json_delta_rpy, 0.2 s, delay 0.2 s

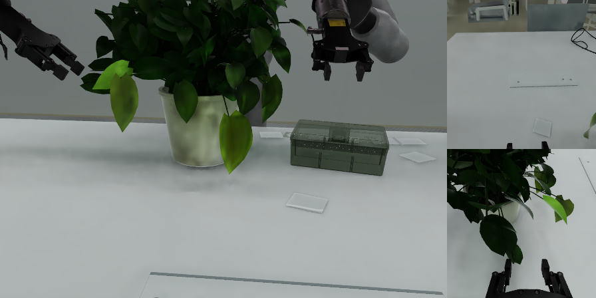R 443 -264 169, 6 78 -63, 100 -8 -1, 43. L 430 182 171, 87 -1 -50, -1 -100 1, 43. Camera 1047 41 245, -94 -7 -32, -8 100 1

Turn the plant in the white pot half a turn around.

{"right": {"position": {"x": -0.8, "y": -8.6, "z": -1.3}, "rotation": {"roll": 0.0, "pitch": 0.0, "yaw": -0.4}, "grip": 0.62}, "left": {"grip": 0.62}}
